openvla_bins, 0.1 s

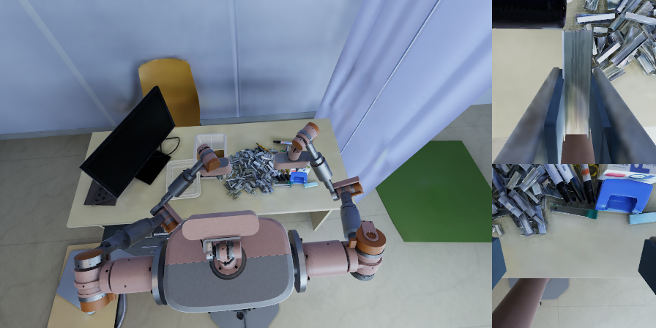R 191 25 1165, 2 33 94, 100 -8 0, 77. L -127 63 1242, 13 41 90, 99 -12 -9, 11. Camera 1261, -2 -50 -87

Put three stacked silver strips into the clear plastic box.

128 128 128 128 128 128 255 123 110 127 125 133 126 0
